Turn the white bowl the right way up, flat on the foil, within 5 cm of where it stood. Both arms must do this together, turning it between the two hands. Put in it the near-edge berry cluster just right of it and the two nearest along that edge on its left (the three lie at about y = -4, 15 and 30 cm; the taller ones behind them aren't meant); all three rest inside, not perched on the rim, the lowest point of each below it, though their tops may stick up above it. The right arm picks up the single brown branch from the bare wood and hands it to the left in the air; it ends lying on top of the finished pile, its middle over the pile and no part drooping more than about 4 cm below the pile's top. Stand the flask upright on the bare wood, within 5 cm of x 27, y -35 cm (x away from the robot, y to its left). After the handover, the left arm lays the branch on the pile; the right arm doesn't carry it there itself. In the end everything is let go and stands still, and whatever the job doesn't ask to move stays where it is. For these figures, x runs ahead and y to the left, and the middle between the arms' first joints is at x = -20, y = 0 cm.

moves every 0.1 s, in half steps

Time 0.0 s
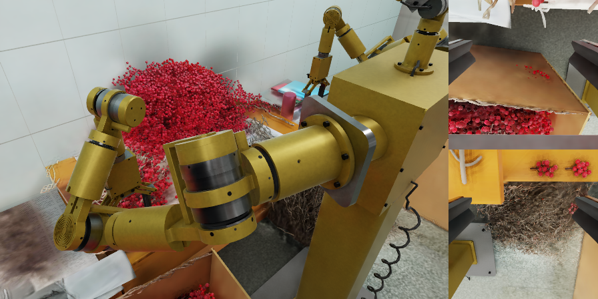C537 R601674561497600497577504564092e654623555 L434675393500600501576500565090e424627350

R497500499e497500499
R489502496501504502500e495502498 L504502498
R479502492499510503500e489506496 L504502498
R470504488497514504500e483508493
R460502481496518506500e478512491
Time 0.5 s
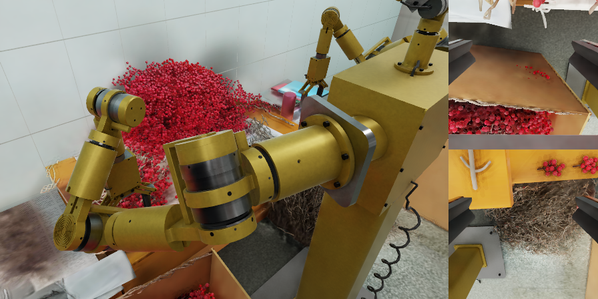C537 R596674558495600496582506557092e651624554 L434675393500600501576500565090e424627350

R453502476497522508500e474514488
R444504471495526509500e470514483
R438502467494528510500e465514481
R433500461494530510500e459514480
R428498457491532509500e455514475
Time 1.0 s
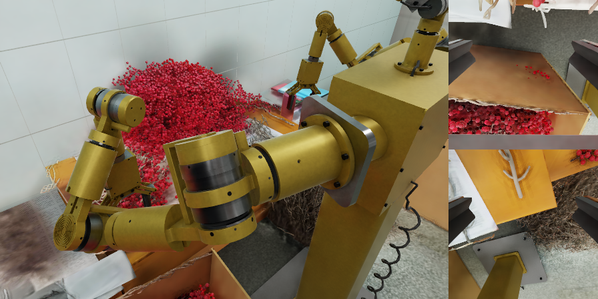C537 R581674550486599494594515530092e642628549 L434675393500600500576500565090e424627350

R424496452489534510500e451514472
R421494447489536510500e452514470
R421490442487538510500e451512468
R421486440485538511500e452512465
R422484438483538510500e452510463
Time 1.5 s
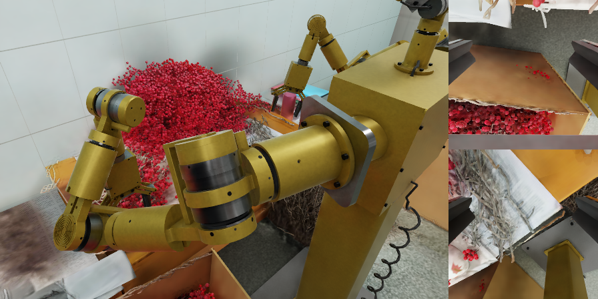C537 R561672536474596489596525490092e629631541 L434675393500600500576500565090e424627350

R420482434482538509500e450508460
R423478432482536509500e450504460
R426474429480536509500e453504458
R430474432479536508500e455502457
R434472432478534506500e456498459
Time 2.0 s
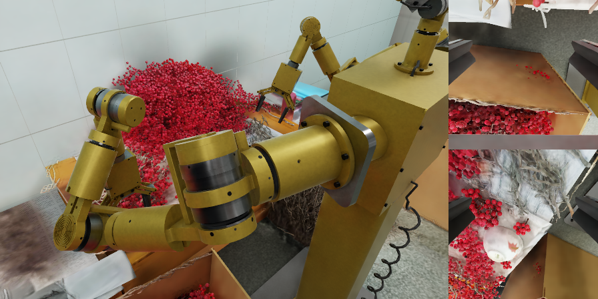C537 R542666519463591484583525450092e617632530 L434675393500600500576500565090e424627350

R437468433478532506500e459496460
R443468436480528505500e461496461
R448470438480526505500e466496461
R455470442482526504500e469496464
R460472448483522501500e474494468
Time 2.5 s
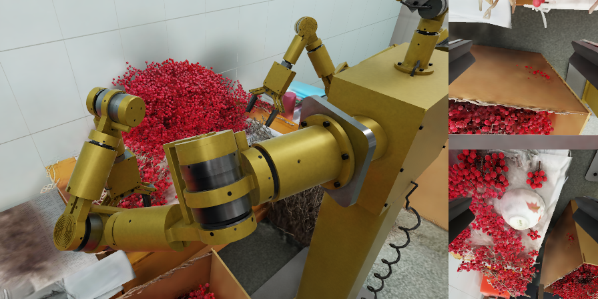C537 R529659503455587479564515425092e608632521 L434675393500600500576500565090e424627350

R465474455484518503500e477494471
R470476461486516502500e483498475
R478482468489512501500e486496480
R485488478494508501500e491498486
R490492489496504502500e497500493
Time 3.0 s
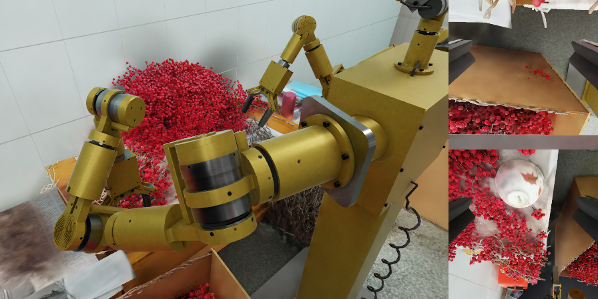C537 R523654495452584476554507416092e604630515 L434675393500600500576500565090e424627350

R496496495e499502498
hold
hold
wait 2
R492506497499500503500e504506498
R473520486494498507500e512522492
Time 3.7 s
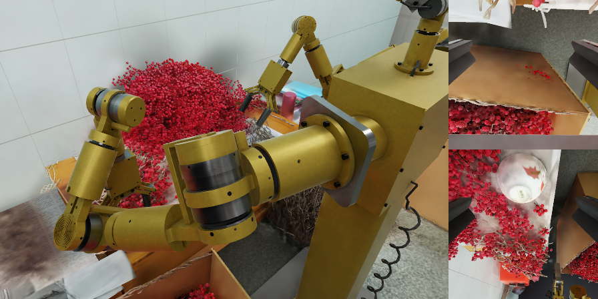C537 R520654495449582475554508416092e605632514 L434675393500600500576500565090e424627350

R455538475487496510500e523538487
R444554467482496513500e531550481
R442566466481498516500e539558475
R443574469479502517500e544562472
R449576478480506514500e546558471
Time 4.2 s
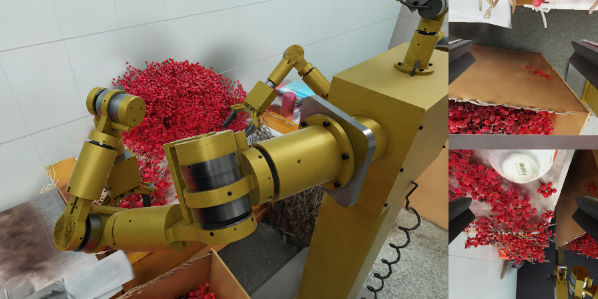C537 R503667486436567462554504416092e613644509 L434675393500600500576500565090e424627350

R463574487483508510500e543548473
R475562494488508508500e535538477
R490542498493506503500e524522484
R499518498e511510495
R500506500
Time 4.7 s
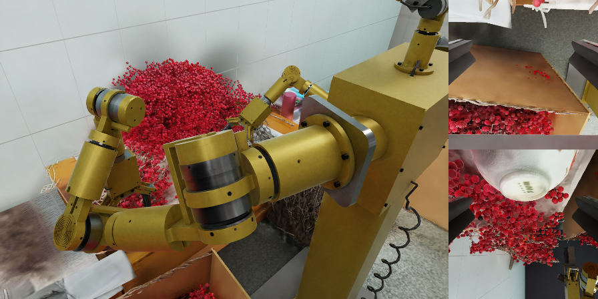C537 R498677485431561460550500413092e619651505 L434675393500600500576500565090e424627350

hold
hold
hold
R502502499500500500478
R502504499500500500478
R502506499500500500486
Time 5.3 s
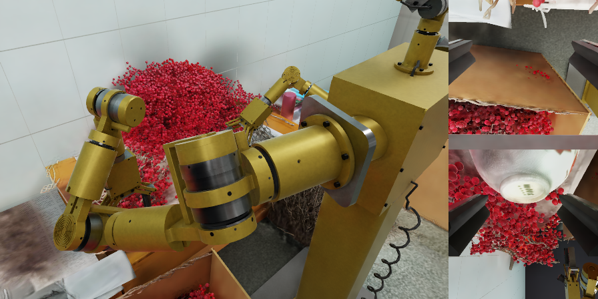C537 R498678485431561460550500413068e620651505 L434675393500600500576500565090e424627350

R502504499
R502504499
R502504499
hold
hold
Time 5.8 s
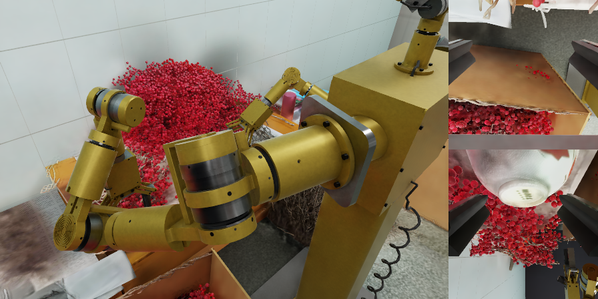C537 R499679485431561460550499413069e620652504 L434675393500600500576500565090e424627350

hold
hold
R500502500500500500460
R500500500500500500460
R500500500500500500460
R500500500500500500460
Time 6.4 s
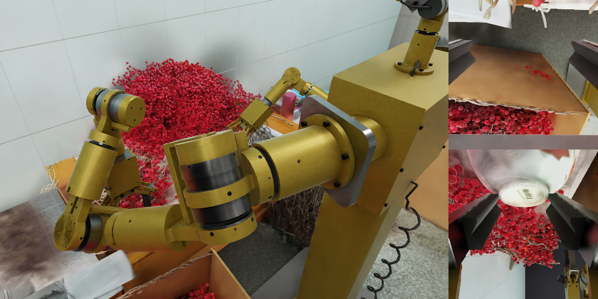C537 R498678485431561460550500413048e620652504 L434675393500600500576500565090e424627350

R500500500500500500460
R500500500500500500460
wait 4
R500482496496498502490e499500498
R503432483485496511490e494500492
R508370474474494524490e493502486
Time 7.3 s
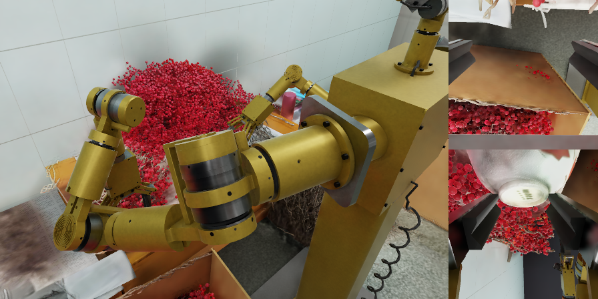C537 R499668483429553454552496415048e620652504 L434675393500600500576500565090e424627350

R522328476466490532490e489502481
R540308487468488540490e486500480
R560314500472488544490e490502478
R571340510480490541490e491502480
R565382511489494532490e493500486
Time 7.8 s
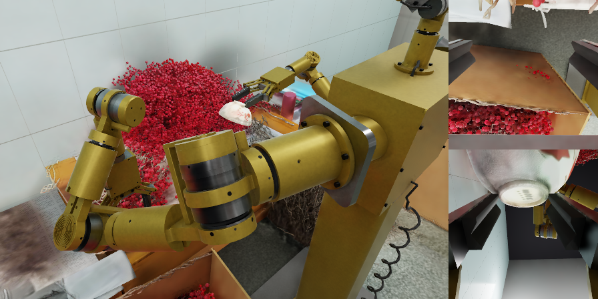C537 R514622480423512437563497423048e617652499 L434675393500600500576500565090e424627350

R540432510494498520490e496502491
R514478507497500508490e500502496
R503496501
hold
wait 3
L509502505501500497500e500502500
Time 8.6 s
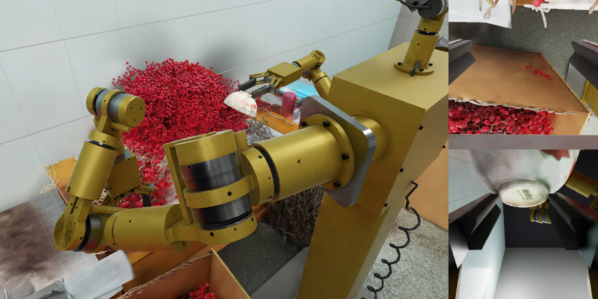C537 R517616481423506436564500423048e617652498 L435675393500600501576499565090e425627350

L536510520503496488500e504506503
L572516543507492472500e510514506
L606516560508490461500e513520509
L633508574509486449500e517524512
L652490587509480440500e521530512
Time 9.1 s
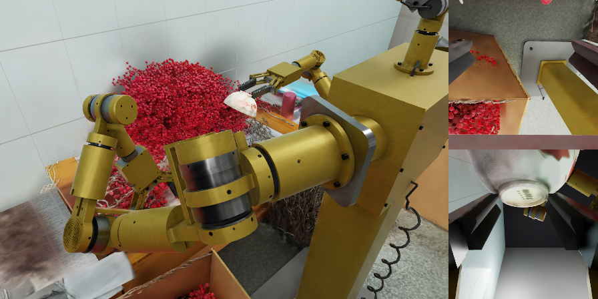C537 R517616481423506436564500423048e617652498 L461677409534593510563469571090e428632352

L664468597508474432500e526532512
L659444606505472427500e528534511
L643420614501466422500e530536512
L618400623496462418500e534538510
L584390626493462419500e536538510
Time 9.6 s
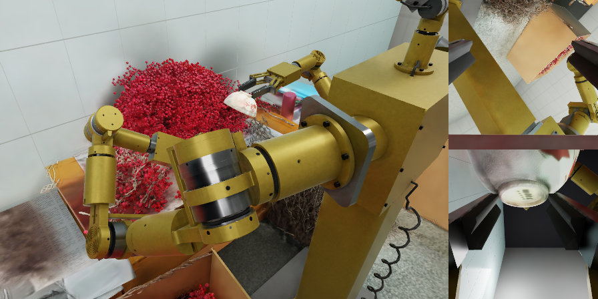C537 R517616481423506436564500423048e617652498 L499656442581548533502442581090e435641354

L548390623489460421500e535536508
L513398620486460425500e535534503
L482418611483464431500e532530502
L464440597485470441500e529524504
L458460580488474451500e523520502
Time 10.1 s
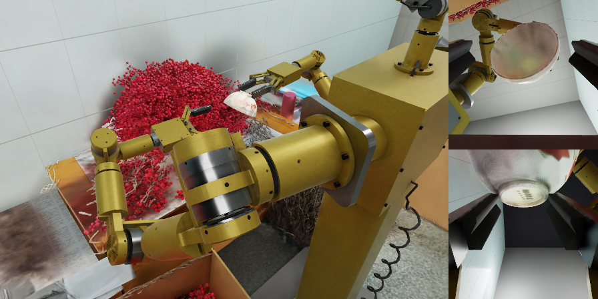C537 R517616481423506436564500423048e617652498 L498632472581499559443470577090e443648356

L463476557489480463500e519516498
L476492529492490479500e511510499
L492498511497496493500e505504502
hold
hold
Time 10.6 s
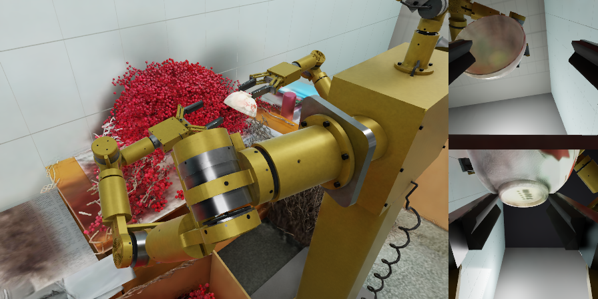C537 R517616481423506436564500423048e617652498 L494629478575491565434482573090e446650356

hold
hold
L527496525e510502522
L578486567e531504556
L593478571e536502562
L555482531e519500535
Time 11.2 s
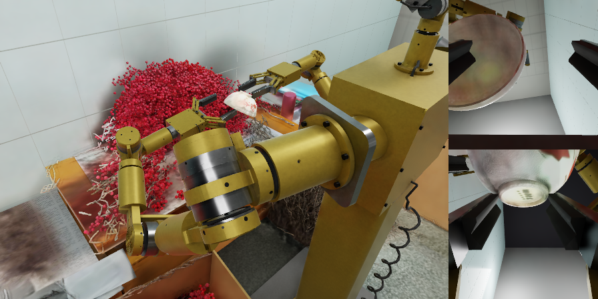C537 R517616481423506436564500423048e617652498 L507627489575491566434483573090e450651363

L515494504
hold
hold
hold
L500500500500500500460
L500500500500500500460
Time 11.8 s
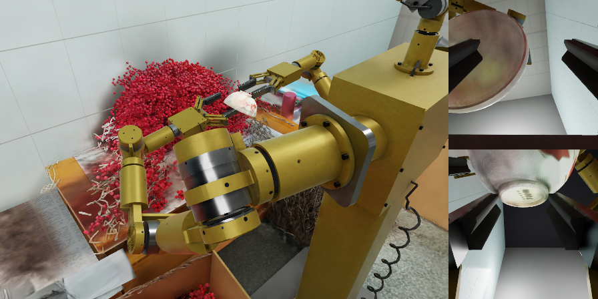C537 R517616481423506436564500423048e617652498 L507627489575491565434483573070e451651364

L500500500500500500460
L500500500500500500460
L500500500500500500460
L500500500500500500470
L500500500500502500489
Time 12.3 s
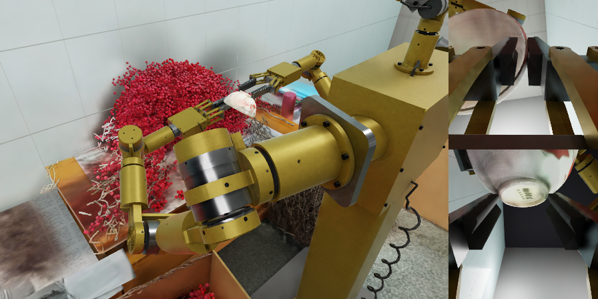C537 R517616481423506436564500423048e617653498 L507627489575491565434483574009e451651364

L500500500501500502491
L501498502501500502491
L500500500500500500491
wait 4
R501506497511500510490 L498496501512500512491
R505510496524498522490 L498494501525500524491
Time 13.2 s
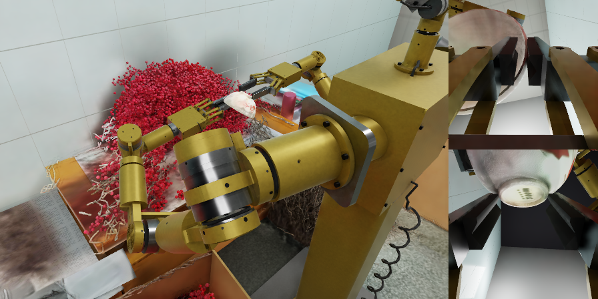C537 R518617481423506436564510424048e618653497 L507626489576492565436474572009e450650365

R506514493525498526490 L496490502525498526491
R506514493525500526490 L496488502525498526491
R506514493525500524490 L496488502525500526491
R505514496525500524490 L496488502525500526491
R505516496525500526490 L498488501527500525491
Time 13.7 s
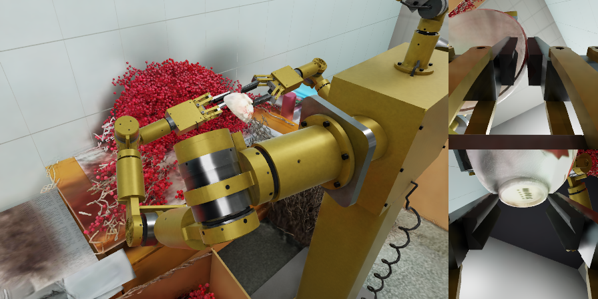C537 R519620479423502437558544431048e623657495 L506624489577495563446442561009e449648368

R504516494525500526490 L498488501527500525491
R503516496525500524490 L500488500525500526491
R501514497526500523490 L499488498525500526491
R501514497527500525490 L499488498525500526491
R501514497525500526490 L501488497527502525491
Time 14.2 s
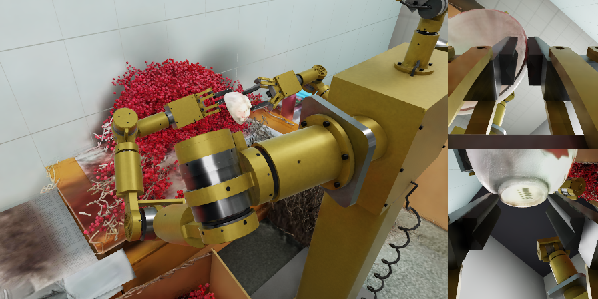C537 R519623478422499437543573446048e627660493 L506621489578498562464417542009e448646371

R499516498525500524490 L503488496526502523491
R499516498526502523490 L504488498525500524491
R499514498527502525490 L503490496525502526491
R499512498525502526490 L502490495525502526491
R498514501525502526490 L503488496526502523491
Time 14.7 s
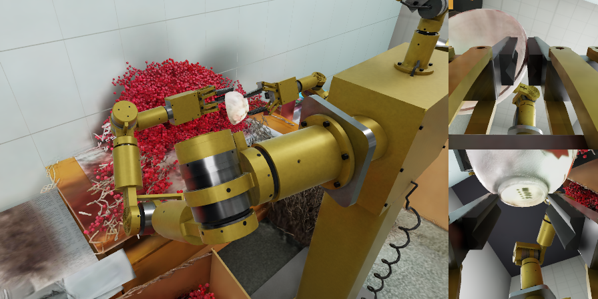C537 R519626478422496438522592467048e631662492 L507618488580502560487403519009e447644373

R498514501527502525490 L505490496527502525491
R496512502526502523490 L506490495525502526491
R496510500527502525490 L506492493525502526491
R495510503525502526490 L506492493526504523491
R495510503525504526490 L507492492526504523491
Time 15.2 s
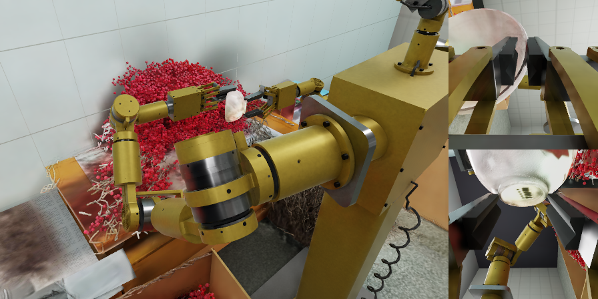C537 R517628479422493438498600492048e633663491 L508616486581505559512401493009e447643374

R495510503526504523490 L506492493526502523491
R496510502526504523490 L506494490525504526491
R495508503527504525490 L507494492525504526491
R493508503527504525490 L506494493526504523491
R494506505527504525490 L506496490526504523491
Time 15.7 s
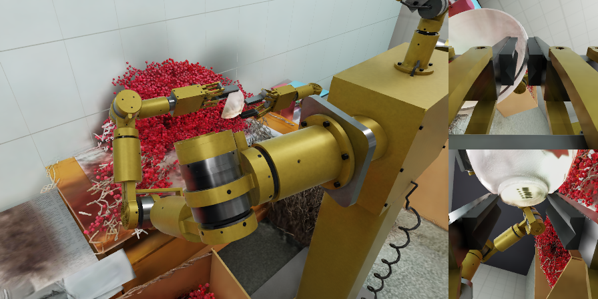C537 R516630480421491440475595519048e634664490 L510615484581509558533412467009e446642375

R494506505527504525490 L506496490526504523491
R494504505526504523490 L508498489526504523491
R494504505526504523490 L509498491525504524491
R494504505527506525490 L508500489525506526491
R494502505527506525490 L506498490527506525491
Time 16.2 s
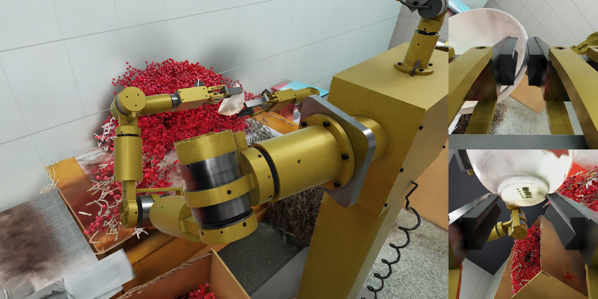C537 R514631482420488441455578544048e634663490 L513615481581514556550434444009e446641375

R494502505526506523490 L506498490526506523491
R492500506526506523490 L508502489526506523491
R493500508526506523490 L508502489526506523491
R494498507526506523490 L506502490526506521491
R497498504515504513490 L504500494514502511491
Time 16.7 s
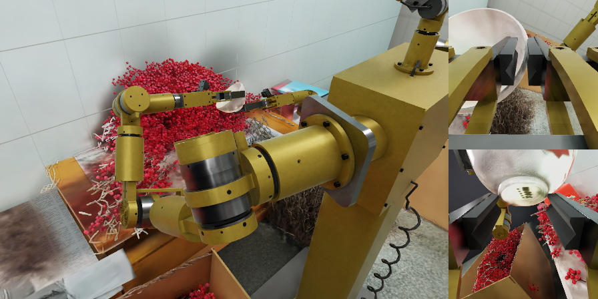C537 R513632483420485442445555563048e633663490 L515615479581518556558460429009e446641375

R497500504512502512490 L504502494511502510491
R495498504519504517490 L503504492518504516491
R495498504516504515490 L504502494516504515491
R497498504515504513490 L504502494515504513491
R497498504516504515490 L502502495515504513491
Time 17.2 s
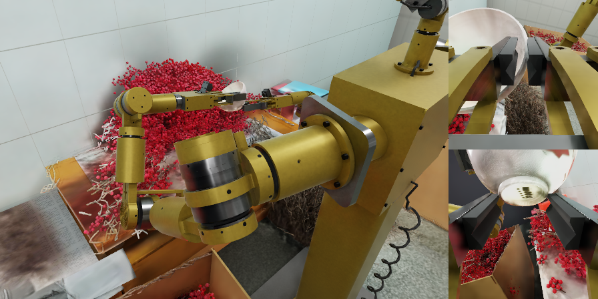C537 R512631484420483442441537572048e632663490 L516616477581520555559479422009e446642375

R496498502515504513490 L502502495515504513491
R498498501511504510490 L503502496511504510491
R499498503511504510490 L503502496511502508491
R499498503511504508490 L501502497511502508491
R498498501511502508490 L500502496509504509491
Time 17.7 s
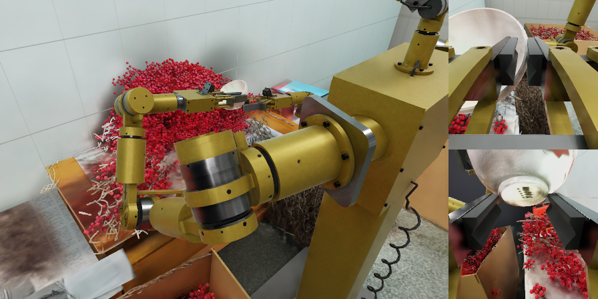C537 R511630485420482443440522577048e632663490 L516617476581521555557494418009e446642374

R498498501511502508490 L501502497511502508491
R499498503511504508490 L501502497511502508491
R499498503508502507490 L503502496508502507491
R498498501508502507490 L501500497507502506491
R498498501511504508490 L501502497508504507491
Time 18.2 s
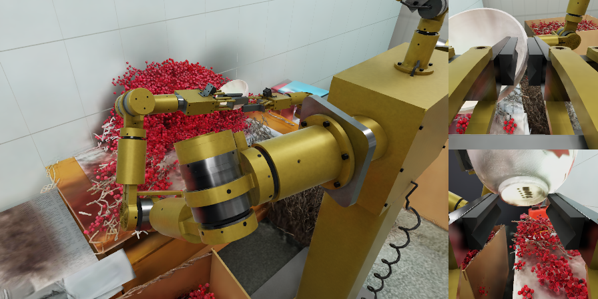C537 R511630485420481444441511580048e632663490 L517617475580523555555506417009e446642374

R501498502511502508490 L501502497511502508491
R501498502511502508490 L503502496511502508491
R498498501511504510490 L502504495509504509491
R498498501508502507490 L501502497508502507491
hold
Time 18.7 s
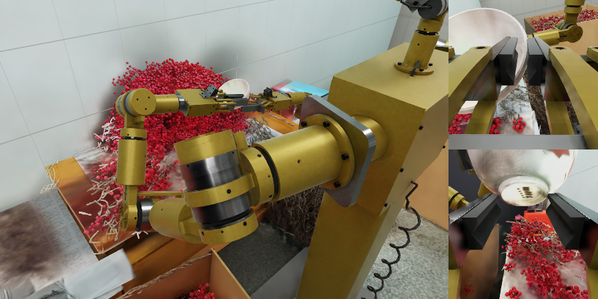C537 R511629485420480444443501582048e631662490 L517618474580524555552516416009e446642374

hold
hold
hold
R500500500501500502526
R500500500501500502526
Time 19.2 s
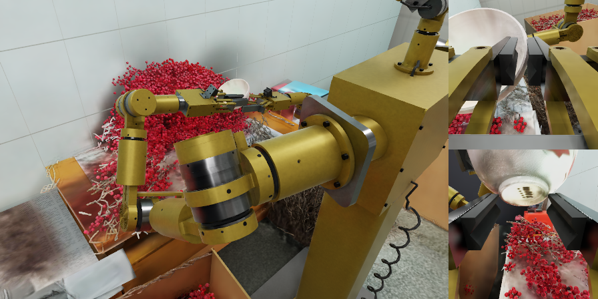C537 R511629485420480444442501582058e631662490 L517618474580524555552517416009e446642374

R500500500500500500523
R500500500500500500506
hold
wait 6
R503502505504502498500e508502507
R509512518508502494500e525506534
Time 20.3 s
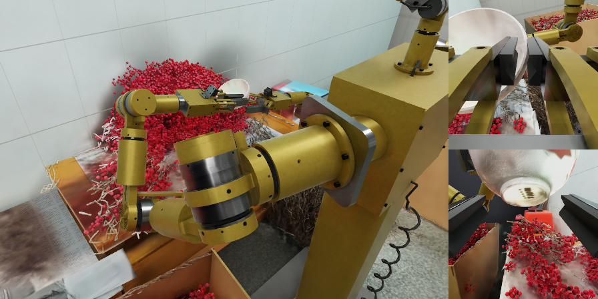C537 R511630485420481443442500582072e633662493 L517618474580524555552517416009e446642374

R517522532513502490500e549506570
R528532540519502484500e569500598
R538538542521500479500e584490615
R544542541520500477500e590476619
R548544535517500476500e591464612
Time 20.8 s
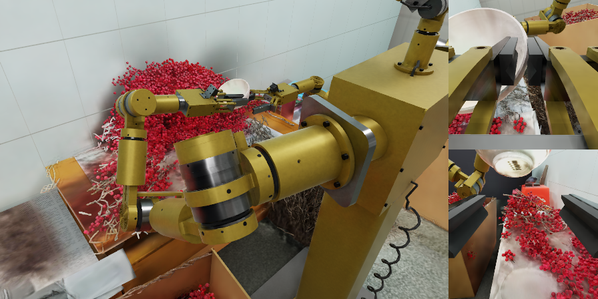C537 R519637495418503443443499582072e651660516 L517618474580524555552517416009e446642374

R550544530512500479500e584458597
R542536522509500482500e568460574
R527526514507502486500e541472545
R512510507505500496500e518488518
R504504503
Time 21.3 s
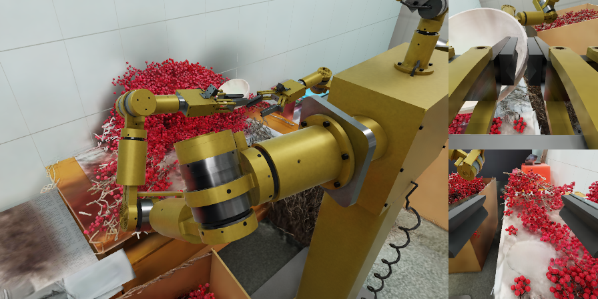C537 R526642499418514444444500583072e663653531 L517618474580524555552517416009e446642373

hold
hold
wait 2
L498518505496498502491e499500498
L495568513487492510491e498502490
L493624519476486520491e495506480
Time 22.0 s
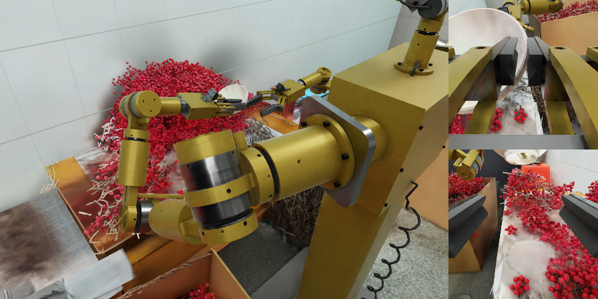C537 R526643499418514444444500583072e663653531 L516628477576532557556514418009e445643372

L492662515473482526491e493508472
L488678503472482529491e494510465
L490676487474484530492e495510467
L494650478482488526492e498510468
L501614473487492519492e499508474
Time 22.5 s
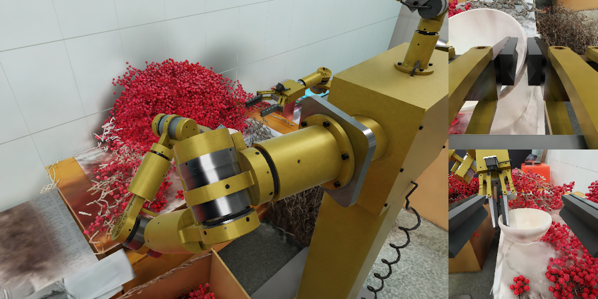C537 R526643499418514444444500583072e663653531 L513669476555561558565512425009e444645365

L501570479493496512492e499506483
L502528490496500506492e499502494
L499506498
hold
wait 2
L499514503e504504494
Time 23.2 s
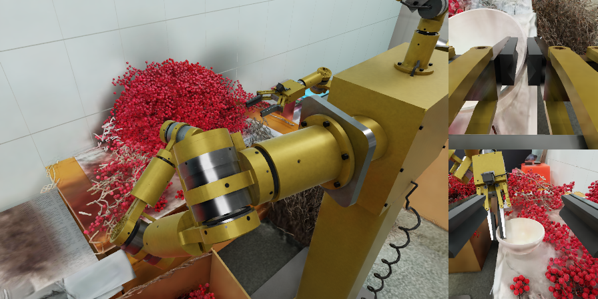C537 R526643499418514444444500583072e663653531 L513676474552564557565513425009e444646363

L494540507e508512485
L494548505e507514483
L498528501e504508489
L499508498
hold
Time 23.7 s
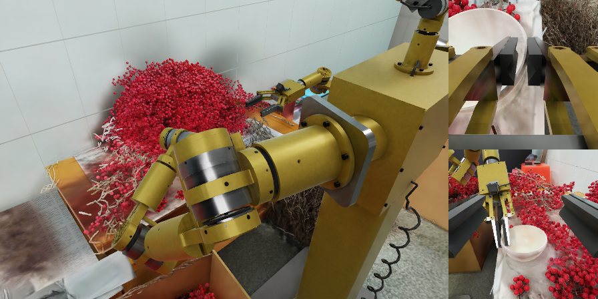C537 R526643499418514444444500583072e663653531 L512682476552564557565513425009e445647361

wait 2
L500500500500500500540
L500500500500500500540
L502498499500500500540
L500498500500500500530
L500488500500500500517
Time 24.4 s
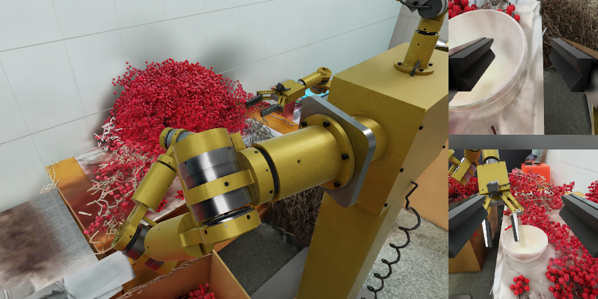C537 R526643499418514444444500583072e663653531 L512682475552564557565513425060e445647361

L497476499500500500508
L497470499
L497470499
L497470499
L497470499
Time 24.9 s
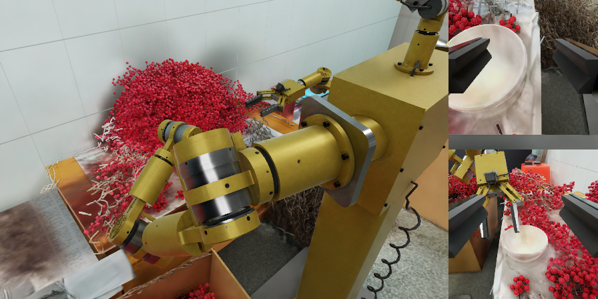C537 R526643499418514444444500583072e663653531 L512675475552564556565513425064e444645363

L496470500
L498482501
L499494503
hold
hold
L494506492495502503500e494490505
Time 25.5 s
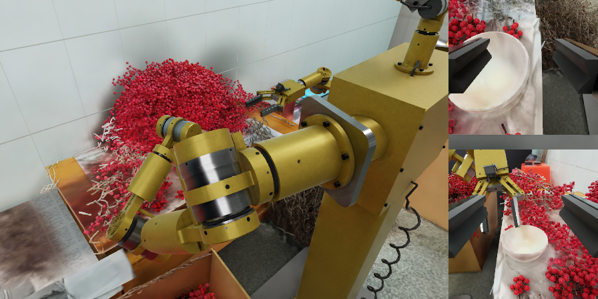C537 R526643499418514444444500583072e663653531 L511672474552565556565513425064e442642366

L470518474484508512500e477462526
L437522452472512525500e461428548
L406508436464512531500e452402556
L392482432464512531500e454390553
L400464439470508525500e463400540
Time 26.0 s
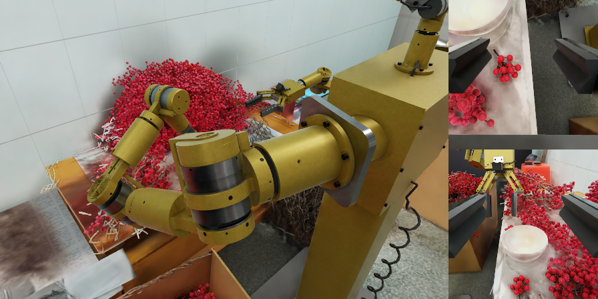C537 R526643499418514444444500583072e663653531 L492676457540588526554500416064e433624375

L432466464484504517500e477432522
L472482491496502506500e490472507
L494494501
hold
hold
